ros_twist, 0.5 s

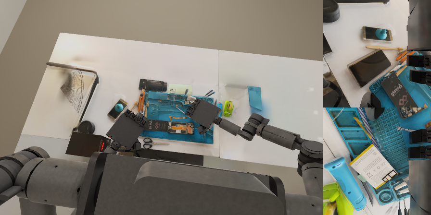R 339 -151 37, 2 -33 -94, -95 -30 8, 71, tips -106 -35 153, -140 -108 149, -120 -131 151, -51 -80 42, -35 -101 41. L 209 220 151, 7 26 -96, 96 23 13, 76, tips -107 43 150, -142 125 146, -117 143 148, -47 84 40, -29 104 40. Camera 87 50 1035, 29 4 -96, 14 -99 0

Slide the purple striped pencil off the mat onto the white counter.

right_twist: {linear: {x: -0.009, y: 0.006, z: -0.002}, angular: {x: 0.00, y: 0.00, z: 0.00}}
right_gripper: {position: 0.070}
right_thumb: {thumb_x: 0.000, thumb_y: 0.000, thumb_z: 0.000}
right_index: {index_x: 0.000, index_y: 0.000, index_z: 0.000}
right_middle: {middle_x: 0.000, middle_y: 0.000, middle_z: 0.000}
right_ring: {ring_x: 0.000, ring_y: 0.000, ring_z: 0.000}
right_little: {little_x: 0.000, little_y: 0.000, little_z: 0.000}
left_twist: {linear: {x: 0.000, y: 0.000, z: 0.000}, angular: {x: 0.00, y: 0.00, z: 0.00}}
left_gripper: {position: 0.075}
left_thumb: {thumb_x: 0.000, thumb_y: 0.000, thumb_z: 0.000}
left_index: {index_x: 0.000, index_y: 0.000, index_z: 0.000}
left_middle: {middle_x: 0.000, middle_y: 0.000, middle_z: 0.000}
left_ring: {ring_x: 0.000, ring_y: 0.000, ring_z: 0.000}
left_little: {little_x: 0.000, little_y: 0.000, little_z: 0.000}
